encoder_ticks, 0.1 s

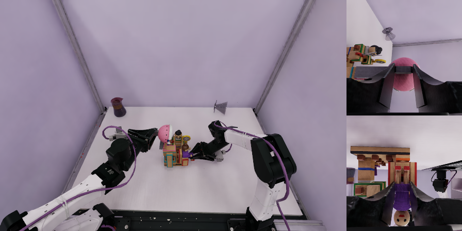R joints 17 107 67 -41 -37 105, 309 -76 81, -6 61 -79, -100 -10 0, 27. L joints -35 53 32 18 -16 -83, 306 114 280, 95 -30 -5, 0 -15 99, 33. Camera -126 16 825, 70 2 -71, 2 -100 -1
2241,3262,2815,1578,1628,3238,27,1649,2651,2409,2256,1870,1107,33

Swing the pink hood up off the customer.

2247,3253,2806,1599,1630,3243,0,1649,2651,2409,2256,1870,1107,0
